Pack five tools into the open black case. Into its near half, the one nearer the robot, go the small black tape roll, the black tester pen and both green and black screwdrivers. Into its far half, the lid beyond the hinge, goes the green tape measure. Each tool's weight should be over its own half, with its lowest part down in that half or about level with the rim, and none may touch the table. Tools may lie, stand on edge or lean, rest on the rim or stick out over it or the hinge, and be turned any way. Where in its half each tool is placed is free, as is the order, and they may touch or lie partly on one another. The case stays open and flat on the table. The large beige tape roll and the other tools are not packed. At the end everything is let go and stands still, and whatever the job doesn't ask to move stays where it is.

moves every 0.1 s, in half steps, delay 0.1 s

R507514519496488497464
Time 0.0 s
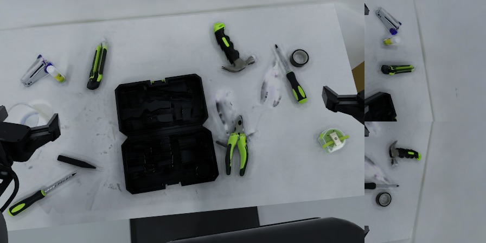C576 R580653315468559574593503538107e591644201 L416655295510560579599500488107e430641178

R512528540493476495464
R524546566489460490472
R528556583486448488490
R539564591484444483500
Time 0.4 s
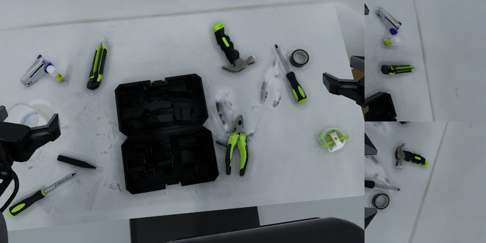C576 R582660324455564562582502558072e603639211 L416655295510560579599500488107e430641178

R539566593485442482500
R533574588487444480500
R528578585489446480500
R509576562492452483500
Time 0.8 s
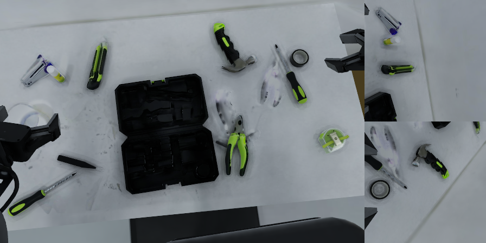C576 R588675341443576532550501587072e618627237 L416655295510560579599500488107e430641178

R495570544494460483500
R485556522496470489500
R482542511497480493500
R491522505499490496500
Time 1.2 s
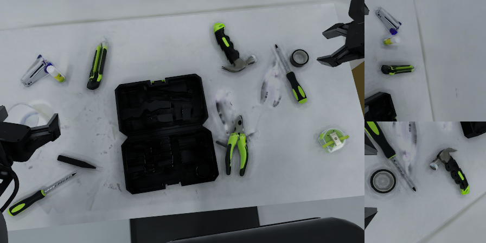C576 R588688349445582514525500597072e613624256 L416655295510560579599500488107e430641178

R493506503
hold
hold
hold
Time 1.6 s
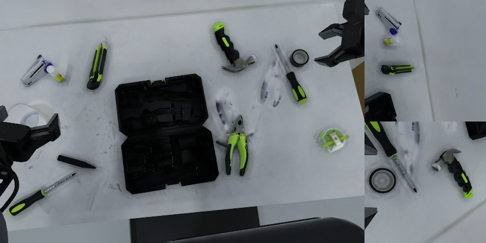C576 R587690349446583513523500597072e610624259 L416655295510560579599500488107e430641178

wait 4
R486518502500500498500
R471536504499500494500
R463552505499500494500
R465558507499500492500
R475554504
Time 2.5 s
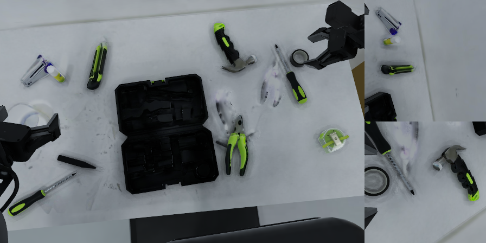C576 R582698350449585512523500597072e606626261 L416655295510560579599500488107e430641178

R483544504
R495532503
R496524501
R499510504
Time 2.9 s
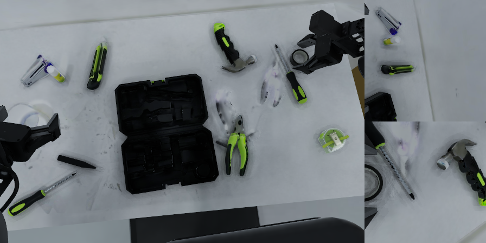C576 R579707350451586512522500597072e601627264 L416655295510560579599500488107e430641178

hold
hold
hold
hold
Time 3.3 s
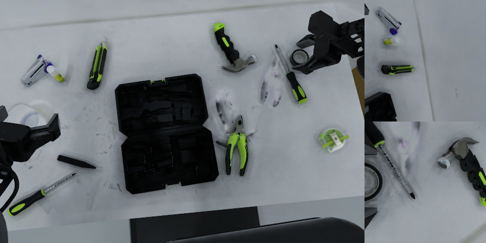C576 R578707351451586512522500597072e600627265 L416655295510560579599500488107e430641178

R500500500500500500460
R500502500500500500460
R500502500500500500460
R500500500498500500460
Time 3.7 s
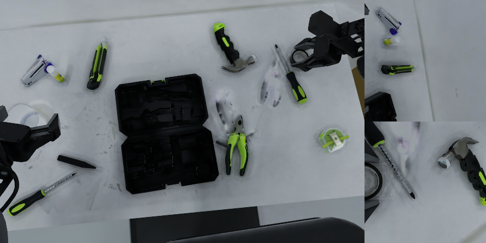C576 R578707351450586512522500597051e600627265 L416655295510560579599500488107e430641178

R500500498498500500460
R500500498500500500460
hold
hold
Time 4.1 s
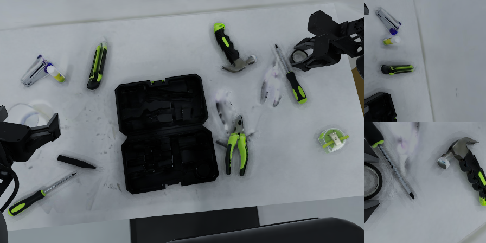C576 R578707351451586511522500598051e600627265 L416655295510560579599500488107e429641178

hold
hold
R502474500 L499514492498516500460
R500448500 L496526483496534501460
R486414488502494500490 L485540476493542503460
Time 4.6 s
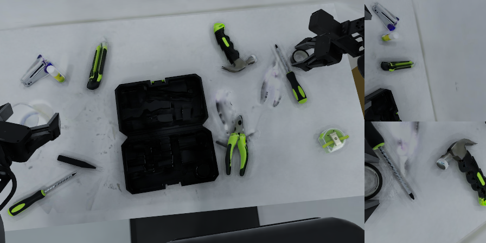C576 R578704350451586511523501597051e602627263 L417656295517560578598500479089e426639176

R472398472502488500490 L488542474491544503460
R444416443502482500490 L486542474491546503470
R423442420502480500490 L487540476493546505482
R408474399500478500490 L486542474493546505494
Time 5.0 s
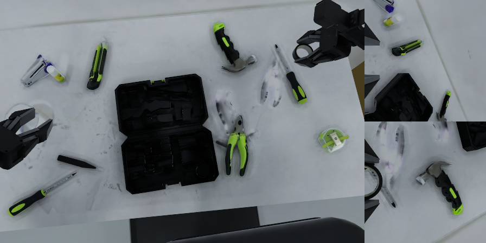C576 R571687343450586508515500599051e610627254 L416662290541563566585500447039e413629173

R408490397500478500490 L490542474493548505500
R408498397500478500490 L487542476493546505500
R408502397500480500490 L489540478495546505500
R406502397500480500490 L489538478495548505500
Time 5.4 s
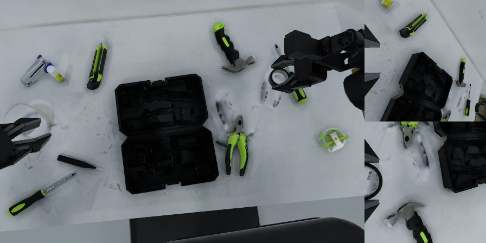C576 R553684323450586500500500600051e613630244 L414670285559567546561501421036e403622177

R404502397500480500490 L489538478495548505500
R402500396500478502490 L489536480497546506500
R403498394498478502490 L491536480497548506500
R402498396498480502490 L491536480499548506500
